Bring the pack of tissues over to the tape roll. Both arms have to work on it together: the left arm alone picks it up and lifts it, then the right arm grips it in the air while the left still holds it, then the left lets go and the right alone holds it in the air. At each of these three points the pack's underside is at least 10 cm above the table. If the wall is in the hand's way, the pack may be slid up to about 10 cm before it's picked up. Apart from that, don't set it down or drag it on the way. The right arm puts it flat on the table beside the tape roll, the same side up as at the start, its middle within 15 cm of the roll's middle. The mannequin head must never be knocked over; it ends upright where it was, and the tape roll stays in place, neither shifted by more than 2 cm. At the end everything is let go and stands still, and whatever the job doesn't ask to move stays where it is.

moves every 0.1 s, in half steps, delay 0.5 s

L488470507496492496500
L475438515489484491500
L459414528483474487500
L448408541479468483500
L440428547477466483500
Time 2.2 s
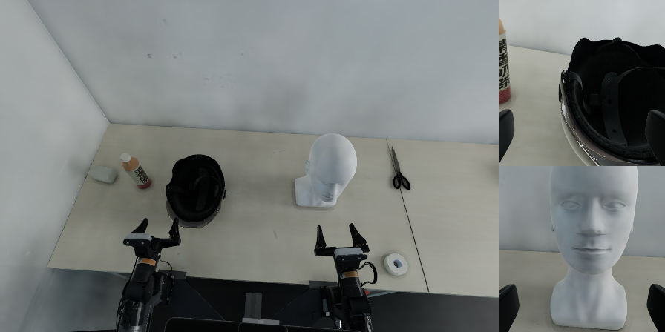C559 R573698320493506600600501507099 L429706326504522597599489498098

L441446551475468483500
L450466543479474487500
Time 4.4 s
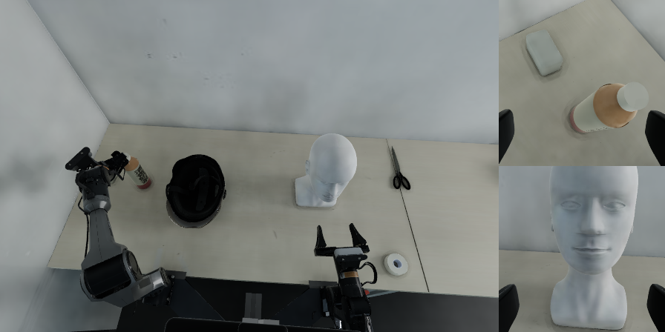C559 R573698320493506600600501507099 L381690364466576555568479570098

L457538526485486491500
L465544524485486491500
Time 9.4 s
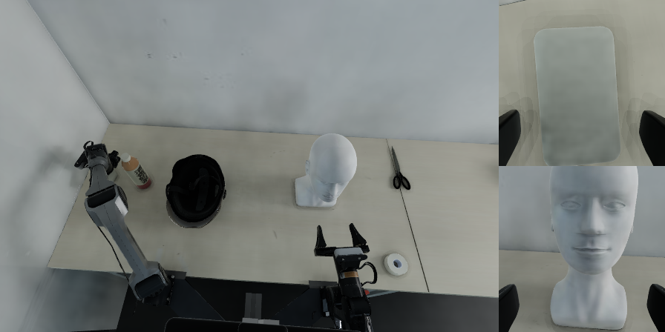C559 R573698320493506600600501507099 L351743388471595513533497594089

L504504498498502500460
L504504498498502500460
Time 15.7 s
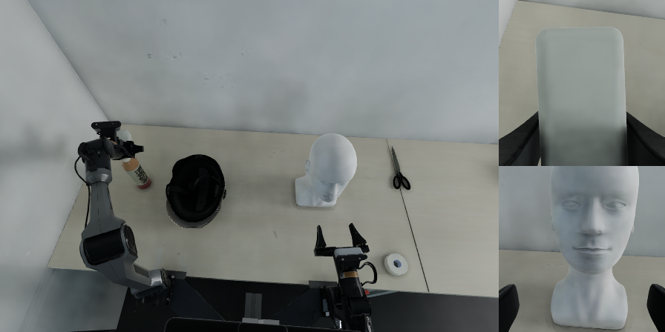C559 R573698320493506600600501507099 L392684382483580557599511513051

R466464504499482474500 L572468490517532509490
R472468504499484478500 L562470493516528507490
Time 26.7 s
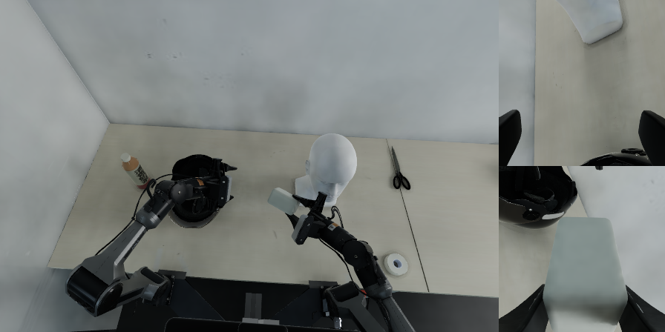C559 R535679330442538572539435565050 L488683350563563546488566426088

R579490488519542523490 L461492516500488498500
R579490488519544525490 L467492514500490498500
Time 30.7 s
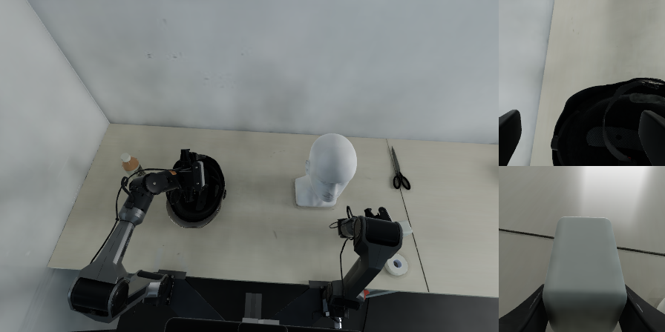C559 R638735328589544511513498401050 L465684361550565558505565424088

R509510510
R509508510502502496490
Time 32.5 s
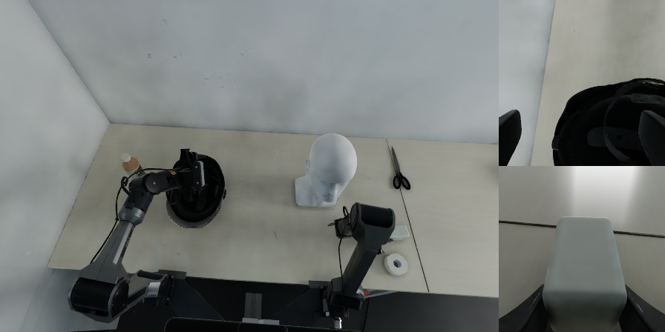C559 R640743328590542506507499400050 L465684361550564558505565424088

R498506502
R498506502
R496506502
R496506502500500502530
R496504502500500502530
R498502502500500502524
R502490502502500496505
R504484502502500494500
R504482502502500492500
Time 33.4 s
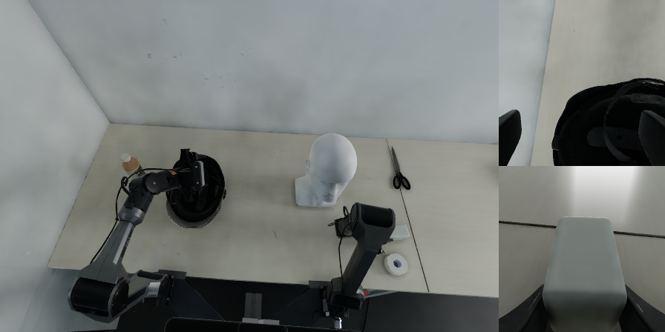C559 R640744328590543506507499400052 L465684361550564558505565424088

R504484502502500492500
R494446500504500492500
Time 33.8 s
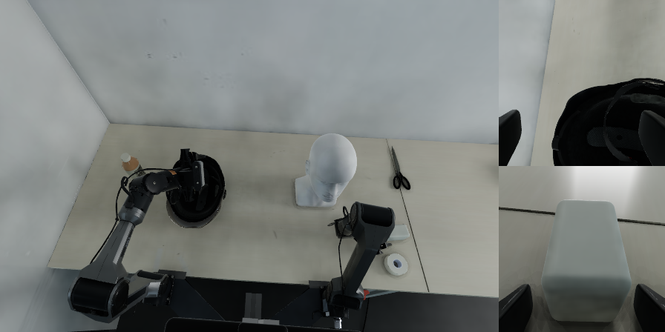C559 R639746328588546506508499400078 L465684361550564558505565424088

R467380488500502494500
R477416483498504494500
R489452485498504494500
R497474488500504494500
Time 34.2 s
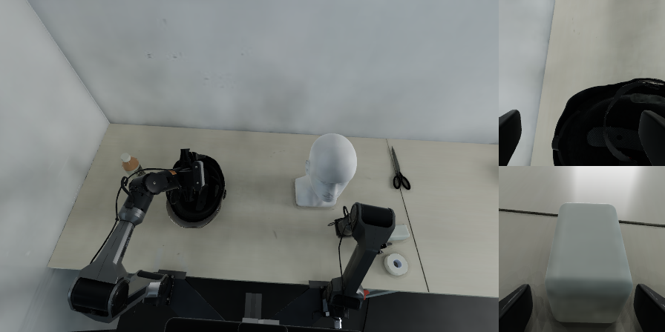C559 R638744329588546507509500400078 L465684361550564558505565424088

R501476490502504494500
R502476492502504492500
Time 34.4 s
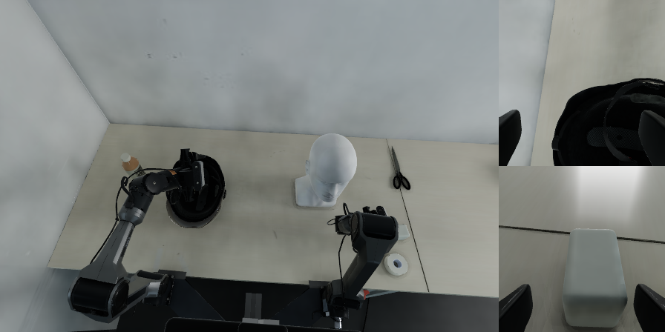C559 R636735330589545509509501400078 L465684361550564558505565424088

R502478492502504492500
R502478492502504492500
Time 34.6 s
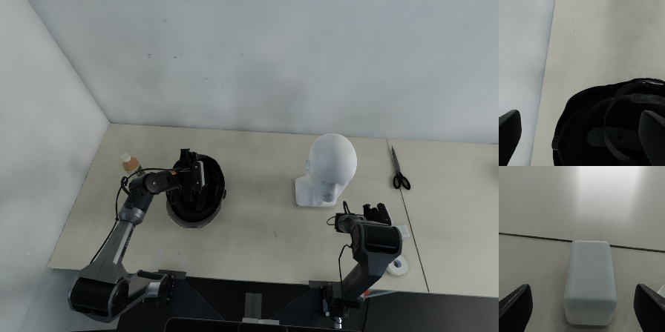C559 R634730329589546508509500400078 L465684361550565558505565424088

R504478492502504492500
R503478490502504492500
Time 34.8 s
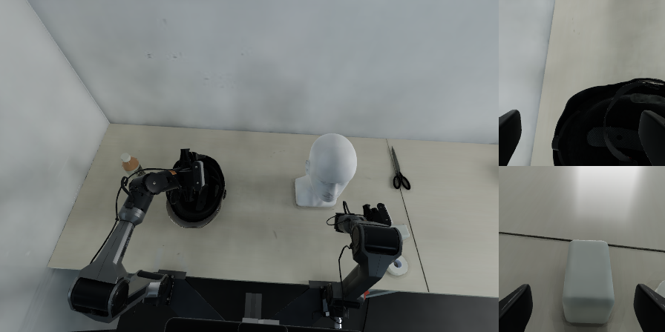C559 R633730329588546508509500400078 L465684361550564558505565424088

R503478490502504492500
R503478490502504492500
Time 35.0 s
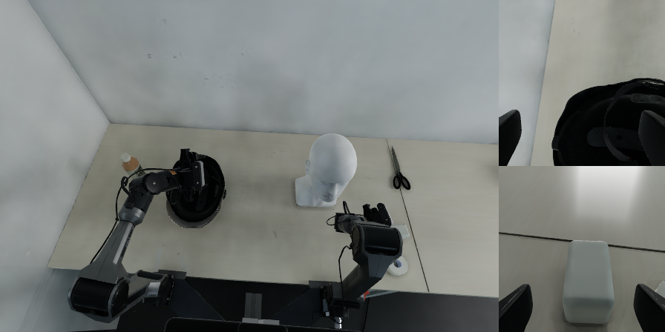C559 R633729329588546508509500400078 L465684361550564558505565424088

R503478490502504492500
R503478490502504492500
R504482492502504494500
R502490492
R500496494
R500498496
hold
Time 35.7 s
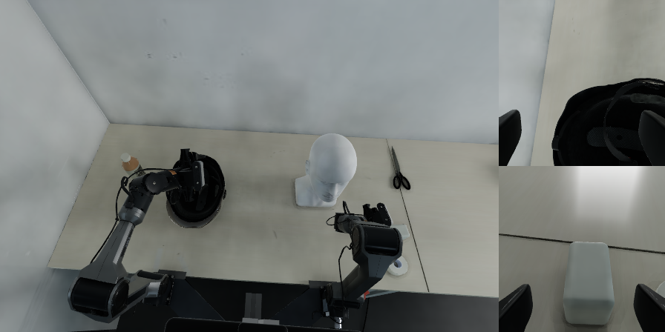C559 R633728329589545508509500400078 L465684361550564558505565424088

hold
hold
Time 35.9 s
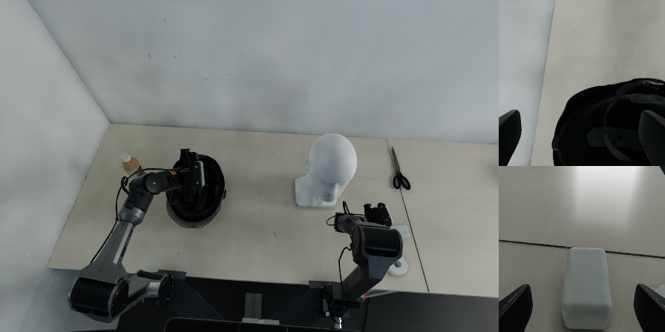C559 R634727328590543508508500400078 L465684361550564558505565424088

hold
hold
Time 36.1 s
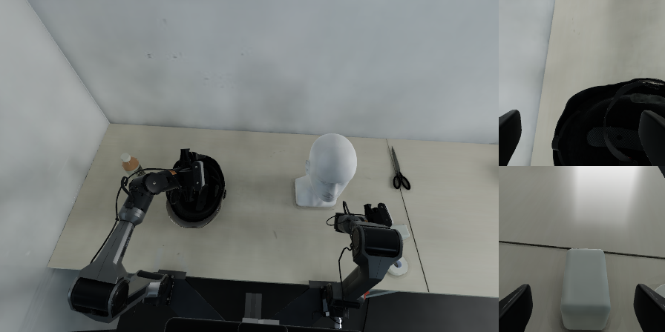C559 R634727328590543507508500400078 L465684361550564558505565424088

hold
hold
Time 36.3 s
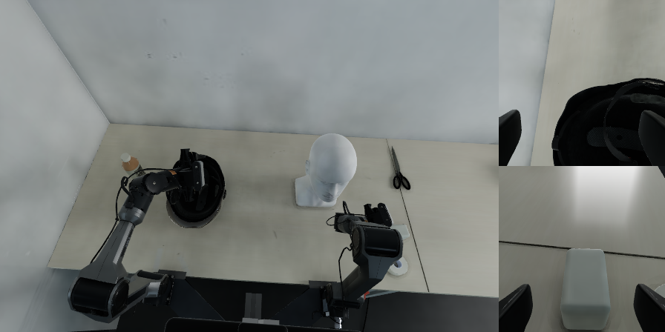C559 R634727328590543507508500400078 L465684361550564558505565424088

hold
hold
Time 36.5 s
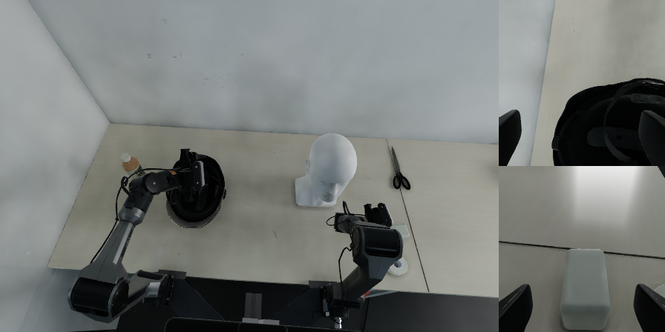C559 R634727328590543507508500400078 L465684361550564558505565424088

hold
hold
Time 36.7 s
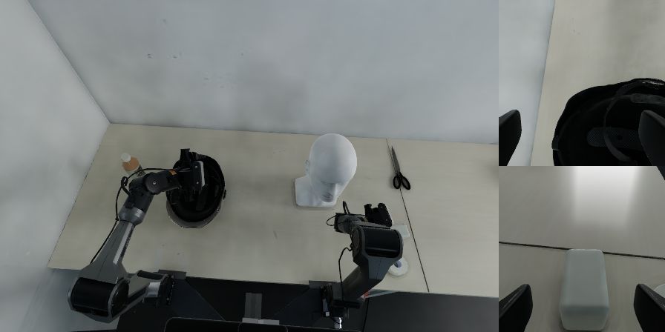C559 R634727328590543507508500400078 L465684361550564558505565424088

hold
hold
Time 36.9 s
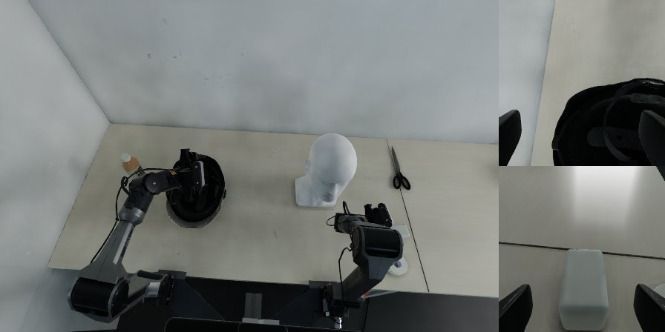C559 R634727328590543507508500400078 L465684361550564558505565424088

hold
hold
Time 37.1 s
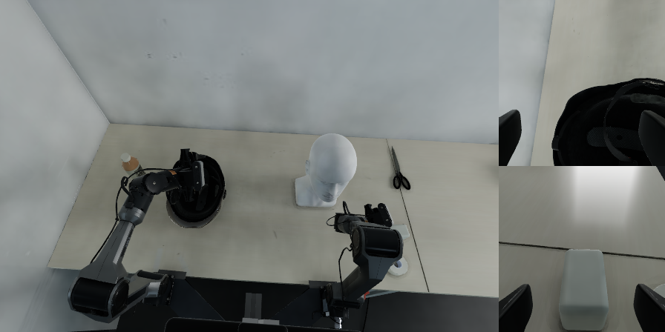C559 R634727328590543507508500400078 L465684361550565558505565424088

done
